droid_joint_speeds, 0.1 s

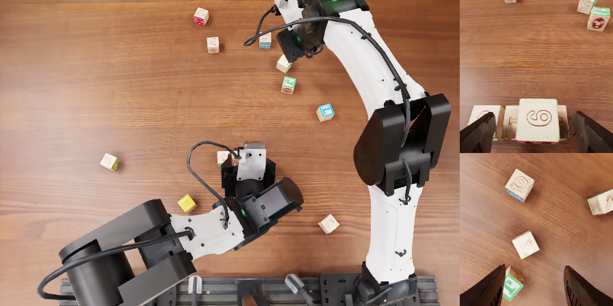R joints 14 135 123 -55 2 -16, 540 -120 108, 39 7 -92, 46 -88 12, 49. L joints -61 105 41 10 -50 -44, 285 -1 49, 85 3 -52, 1 -100 -4, 68. Camera 64 30 787, 30 1 -95, -1 -100 -1

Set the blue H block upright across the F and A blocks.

[0.23, 0.03, -0.17, 0.67, 0.41, 1.10, 0.49, 0.04, -0.60, 0.35, -0.88, 0.03, 0.02, 0.22]
